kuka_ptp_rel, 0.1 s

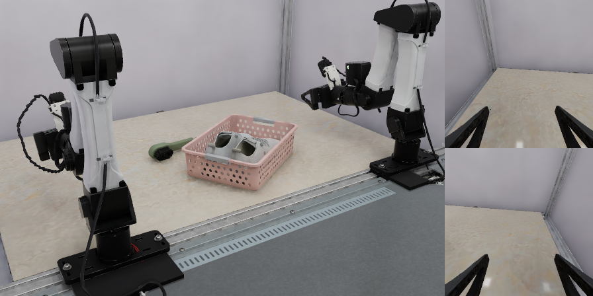R joints -2 92 12 70 -6 -5, 369 -400 113, 98 5 -19, 7 -99 8, 96. L joints -3 90 13 71 -5 -5, 373 396 135, 99 4 -12, 5 -100 8, 96. Camera -721 591 555, 79 -46 -40, -51 -86 0

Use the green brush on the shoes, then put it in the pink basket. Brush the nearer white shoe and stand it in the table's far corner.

R: PTP_REL {A1 1.26, A2 -0.29, A3 0.77, A4 -1.15, A5 -1.70, A6 -1.30}
R: GRIP(56.5)
L: PTP_REL {A1 -1.87, A2 -2.97, A3 -0.68, A4 -4.55, A5 -1.18, A6 1.09}
L: GRIP(56.5)
